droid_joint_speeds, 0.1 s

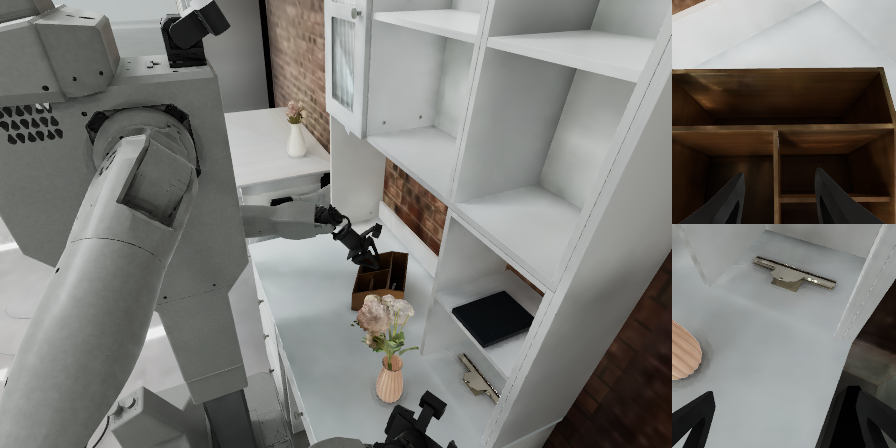R joints 47 -63 -8 100 -49 2 16, 406 -479 150, 75 36 -56, 44 -90 0, 89. L joints -1 16 -23 -101 4 44 15, 549 49 144, 60 -43 -67, -58 -81 -1, 43. Camera 76 -779 940, 31 77 -56, 93 -37 0

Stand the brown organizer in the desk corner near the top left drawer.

[0.00, 0.00, 0.00, 0.00, 0.00, 0.00, 0.00, 0.00, 0.00, 0.01, 0.00, -0.01, 0.00, 0.00, 0.01, 0.52]
